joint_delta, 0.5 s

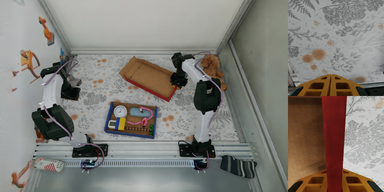R joints 15 118 101 -74 0 46, 377 -214 97, -3 -1 -100, -52 -85 3, 8. L joints 15 89 81 -81 -1 24, 253 391 159, 1 -1 -100, -12 -99 1, 0. Camera -179 -1 946, 50 0 -87, 0 -100 0

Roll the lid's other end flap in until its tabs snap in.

R594377396502482491492 L500500500500500500501
